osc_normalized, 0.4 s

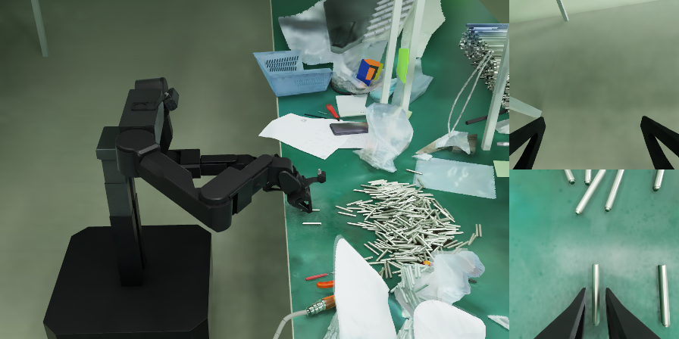R 650 -260 15, 50 -2 -86, -3 -100 0, 19. L 601 283 -261, 82 11 -56, 2 -99 -16, 99. Base. Camera 426 -1786 1212, 3 82 -56, 100 -3 0

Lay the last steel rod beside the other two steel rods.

[0.133, -0.112, 0.141, 0.001, -0.008, -0.100, 0.35, 0.000, 0.000, 0.000, 0.000, 0.000, 0.000, -0.98, 0.000, 0.000, 0.000]
